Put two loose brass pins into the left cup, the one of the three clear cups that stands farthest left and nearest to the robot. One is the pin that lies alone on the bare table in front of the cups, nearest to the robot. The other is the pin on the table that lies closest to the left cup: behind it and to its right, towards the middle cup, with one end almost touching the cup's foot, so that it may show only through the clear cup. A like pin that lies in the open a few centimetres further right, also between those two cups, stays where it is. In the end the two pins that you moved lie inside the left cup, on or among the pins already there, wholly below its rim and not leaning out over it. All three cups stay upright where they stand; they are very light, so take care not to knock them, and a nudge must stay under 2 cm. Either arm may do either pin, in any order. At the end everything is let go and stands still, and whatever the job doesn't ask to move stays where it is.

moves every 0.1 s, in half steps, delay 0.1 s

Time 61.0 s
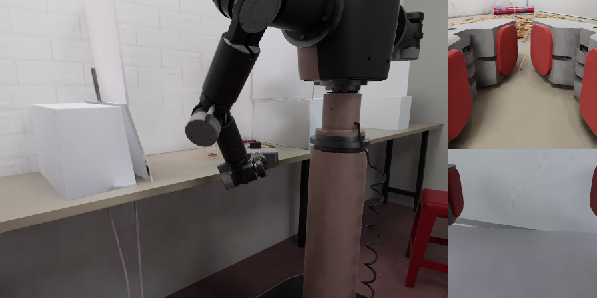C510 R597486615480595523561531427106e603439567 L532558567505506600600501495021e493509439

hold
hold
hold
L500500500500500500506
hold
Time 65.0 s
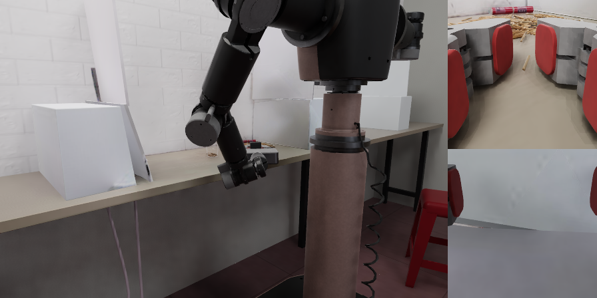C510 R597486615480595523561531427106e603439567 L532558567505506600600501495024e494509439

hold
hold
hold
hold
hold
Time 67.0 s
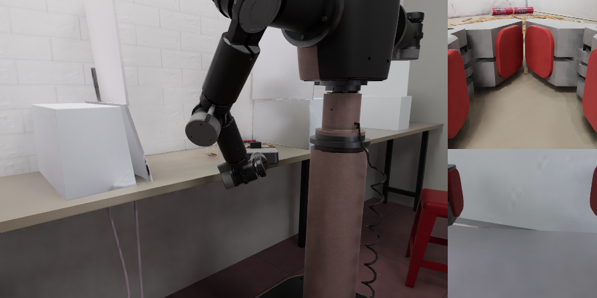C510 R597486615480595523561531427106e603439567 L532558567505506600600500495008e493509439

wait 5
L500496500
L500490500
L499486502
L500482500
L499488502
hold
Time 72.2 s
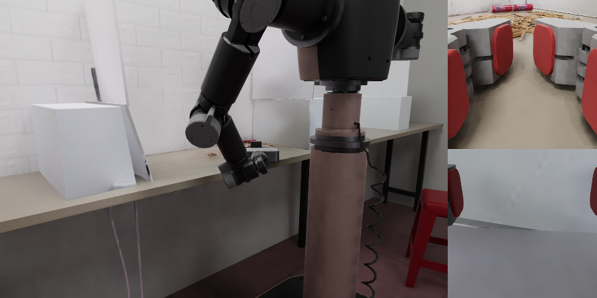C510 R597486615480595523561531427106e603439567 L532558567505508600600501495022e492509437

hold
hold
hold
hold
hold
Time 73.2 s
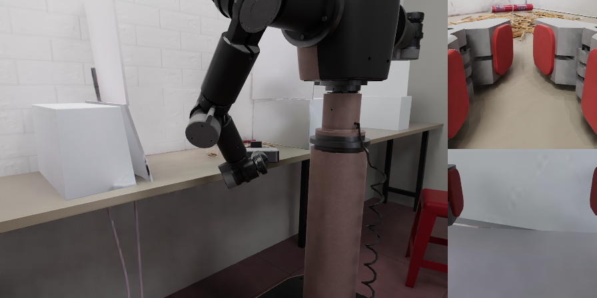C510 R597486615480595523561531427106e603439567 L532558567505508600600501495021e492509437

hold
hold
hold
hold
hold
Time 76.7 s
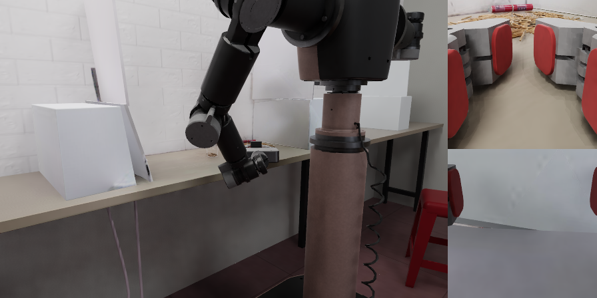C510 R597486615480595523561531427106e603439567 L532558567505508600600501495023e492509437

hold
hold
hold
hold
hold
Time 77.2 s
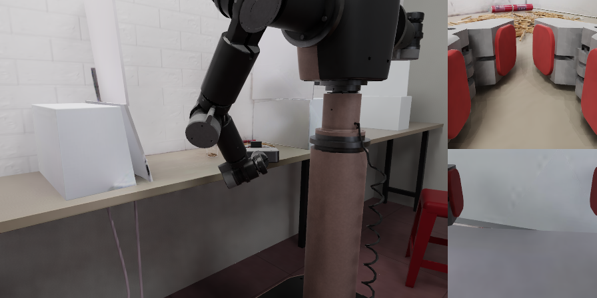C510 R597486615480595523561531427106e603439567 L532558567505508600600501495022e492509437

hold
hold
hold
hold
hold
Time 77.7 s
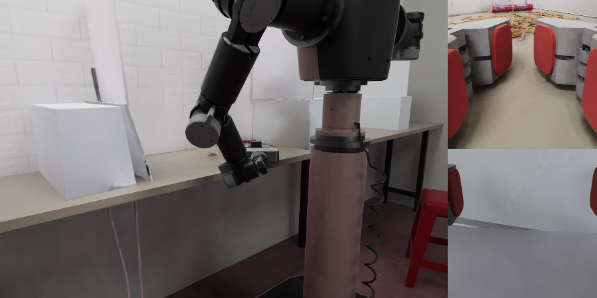C510 R597486615480595523561531427106e603439567 L532558567505508600600501495023e492509437

hold
hold
hold
hold
hold
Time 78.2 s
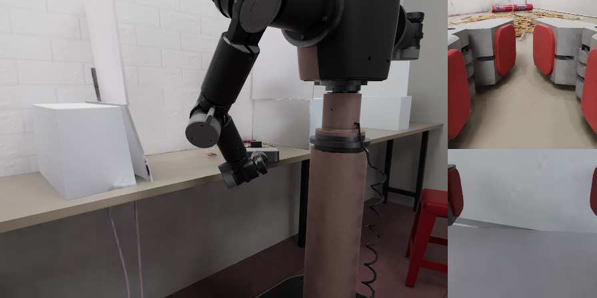C510 R597486615480595523561531427106e603439567 L532558567505508600600501495022e492509437

hold
hold
hold
hold
hold
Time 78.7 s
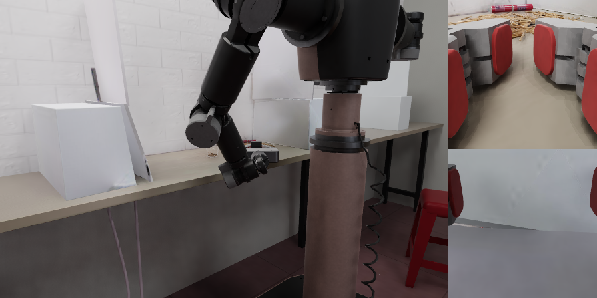C510 R597486615480595523561531427106e603439567 L532558567505508600600501495022e492509437

hold
hold
hold
hold
hold
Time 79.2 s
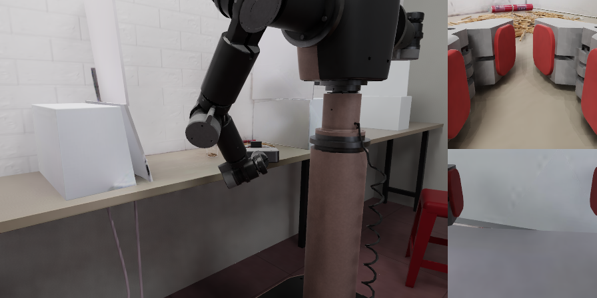C510 R597486615480595523561531427106e603439567 L532558567505508600600501495023e492509437

hold
hold
hold
hold
hold
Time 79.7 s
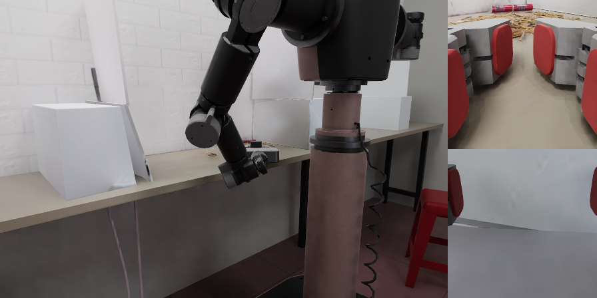C510 R597486615480595523561531427106e603439567 L532558567505508600600501495021e492509437

hold
hold
hold
hold
hold
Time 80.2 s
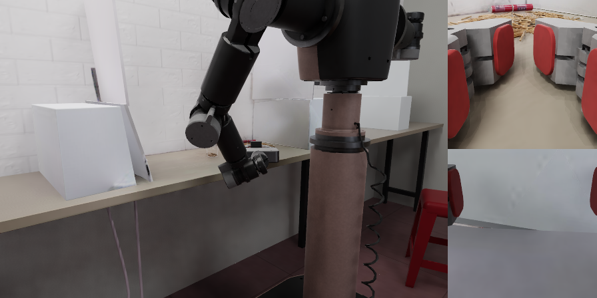C510 R597486615480595523561531427106e603439567 L532558567505508600600501495023e492509437

hold
hold
hold
hold
hold
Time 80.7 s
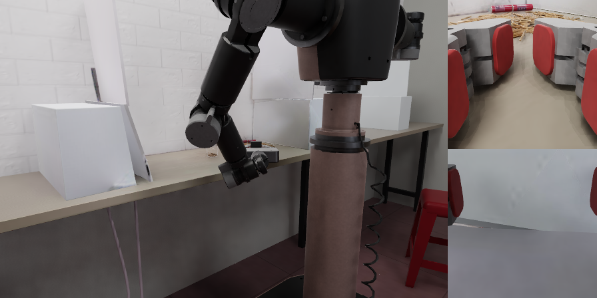C510 R597486615480595523561531427106e603439567 L532558567505508600600501495022e492509437

hold
hold
hold
hold
L500494500
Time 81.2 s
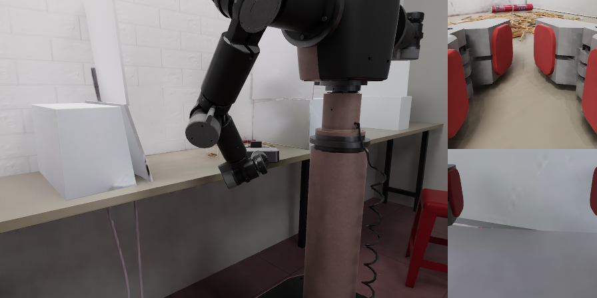C510 R597486615480595523561531427106e603439567 L532558567505508600600501495023e492509437

L500488500
L500484500
L500482500
L501488498
L504494498
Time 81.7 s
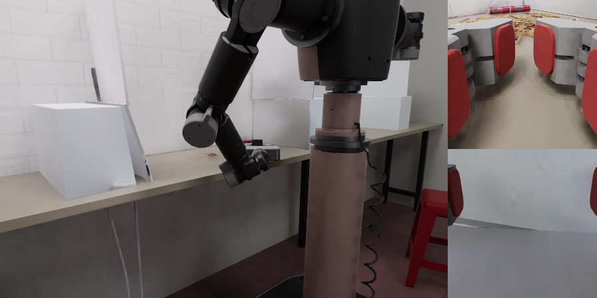C510 R597486615480595523561531427106e603439567 L534557566506509599600502494020e490509437

L506496499501500498505
L506498499
L506498499
L506498499500500500505
L504498498
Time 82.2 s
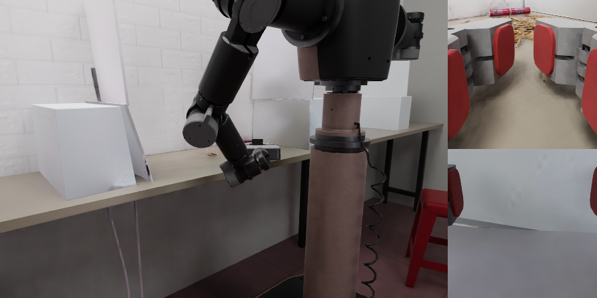C510 R597486615480595523561531427106e603439567 L534556566505508600600502494024e490509437

L504498498
L506500499
L506500499
L506498499
L503498500
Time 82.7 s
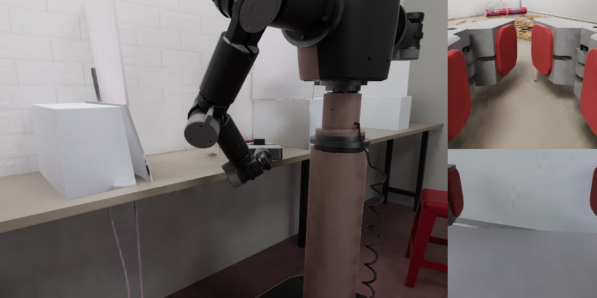C510 R597486615480595523561531427106e603439567 L535556565506508600600502494020e491509437

L504500498500500500505
L506500499
L506498499
L504498498500500500505e505506491
Le505506491
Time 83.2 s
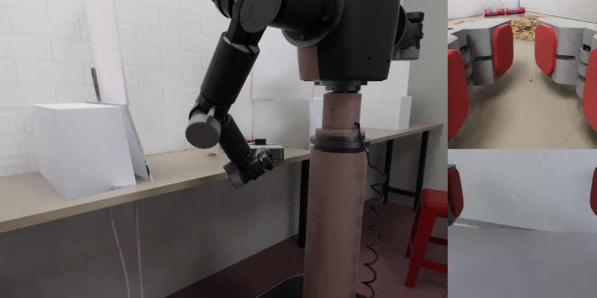C510 R597486615480595523561531427106e603439567 L536556565505508600600502494024e491509436

hold
hold
hold
hold
hold
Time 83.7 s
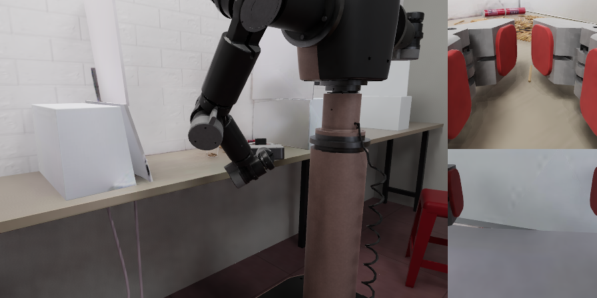C510 R597486615480595523561531427106e603439567 L536555565505508600600501495019e492510435

L500500500500500500506
hold
hold
L500500500500500500506
hold
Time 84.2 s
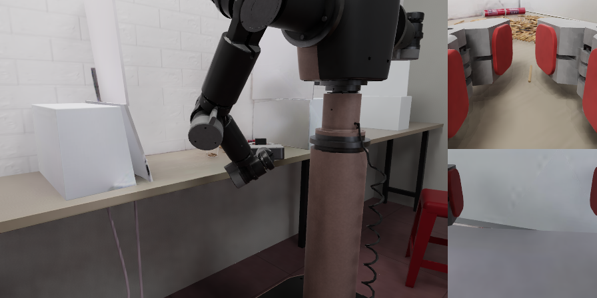C510 R597486615480595523561531427106e603439567 L536555565505508600600501495024e492510435

hold
hold
hold
hold
hold
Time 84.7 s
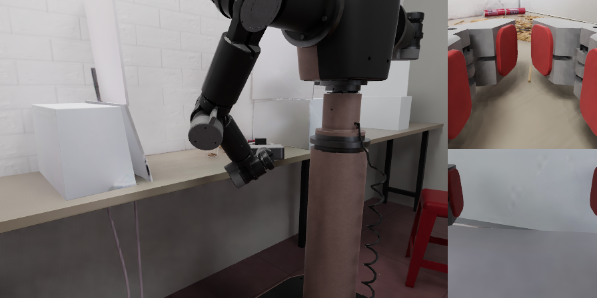C510 R597486615480595523561531427106e603439567 L536555565505508600600501495020e492510435

hold
hold
hold
L499500502500500500506
hold
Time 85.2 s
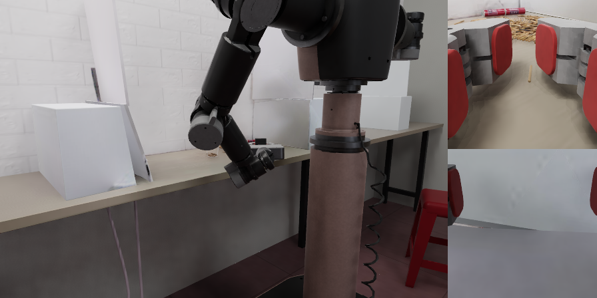C510 R597486615480595523561531427106e603439567 L536556565505508600600501495024e492510435

hold
hold
hold
hold
hold
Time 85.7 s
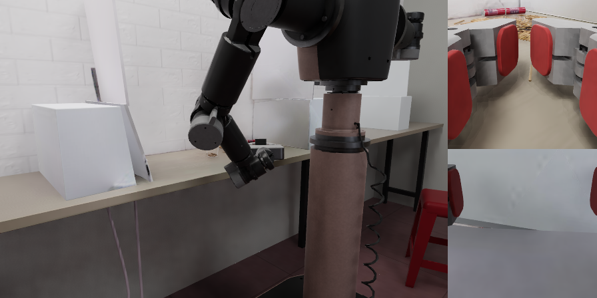C510 R597486615480595523561531427106e603439567 L536556565505508600600502495021e492510435

hold
hold
hold
hold
hold
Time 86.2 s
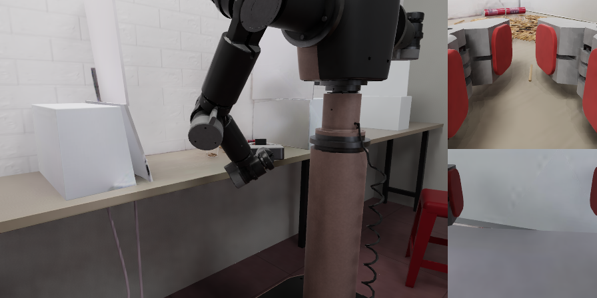C510 R597486615480595523561531427106e603439567 L536556565505508600600502495024e492510435

hold
L500500500500500500505
hold
hold
hold
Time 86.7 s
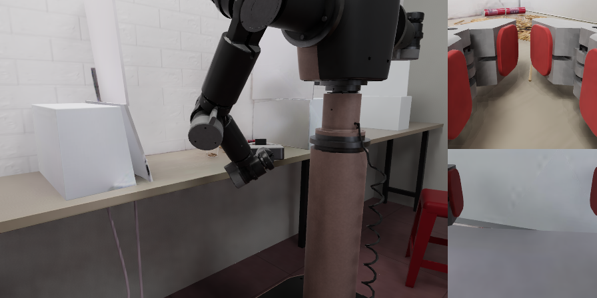C510 R597486615480595523561531427106e603439567 L536556565505508600600502495020e492510435

hold
hold
hold
L500500500500500500506
hold
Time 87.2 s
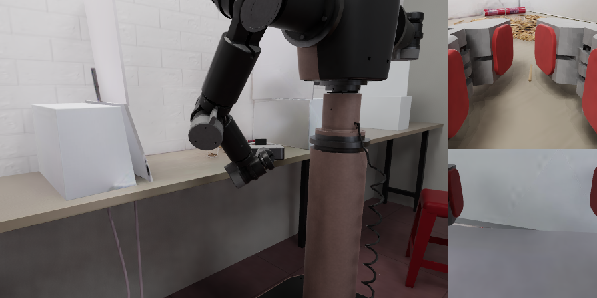C510 R597486615480595523561531427106e603439567 L536556565505508600600502495024e492510435

hold
L500500500500500500506
L504500498500500500515
L510502498500502500514
L510502498
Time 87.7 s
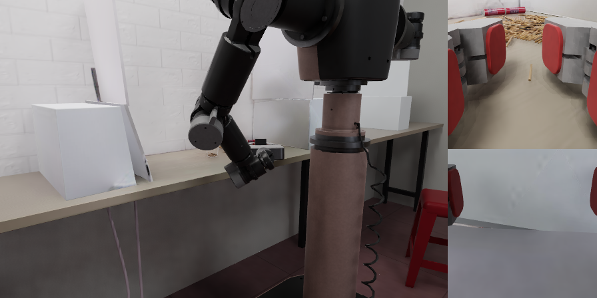C510 R597486615480595523561531427106e603439567 L536556565505509600600502495034e492510435

L506502499500500500507
L503502500
L503504500
L506504499500502500510
L506504499
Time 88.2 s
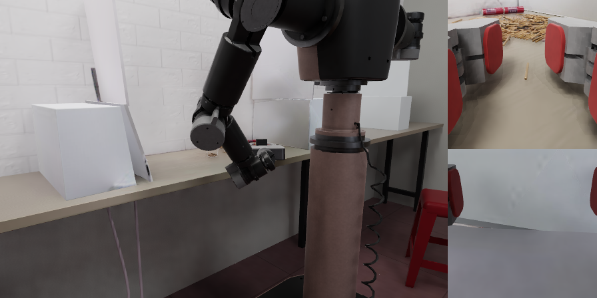C510 R597486615480595523561531427106e603439567 L538556565506508599600501494037e493510435

hold
L501504498500500500509
L501504498
L500504500
L500504500500500500510
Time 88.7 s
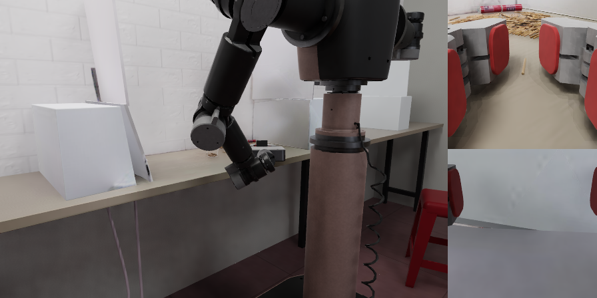C510 R597486615480595523561531427106e603439567 L538557565506508599600501494039e493510436

L500504500
L500504500
L500504500500500500510
L502504501
L500504500
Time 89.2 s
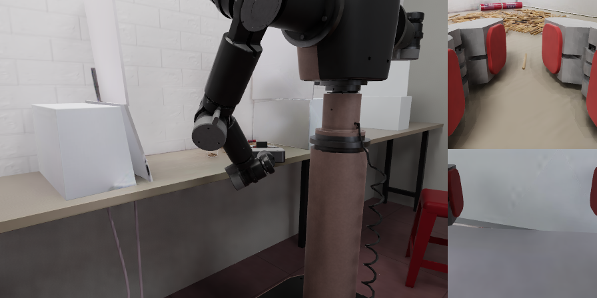C510 R597486615480595523561531427106e603439567 L538558565506508599600502494033e494511436

L500506500500500500507
L500504500
L500502500500500500505
hold
hold
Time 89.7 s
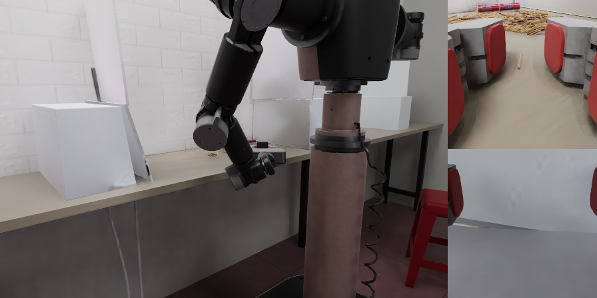C510 R597486615480595523561531427106e603439567 L539558565506508599600502493036e495511436

L500500500500500500505
hold
L500500500500500500506
hold
hold
